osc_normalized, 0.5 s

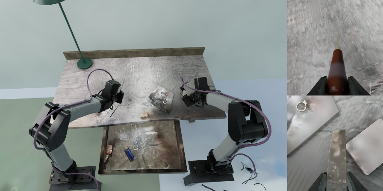R 387 -284 71, 49 23 -84, 47 -88 4, 20. L 428 129 116, 75 -14 -65, -31 -94 -14, 21. Camera -135 1 884, 57 -3 -82, -5 -100 0

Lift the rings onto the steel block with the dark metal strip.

[-0.147, 0.097, -0.063, -0.030, 0.015, 0.550, 1.00, -0.062, -0.427, 0.042, 0.084, 0.187, -0.498, 1.00]
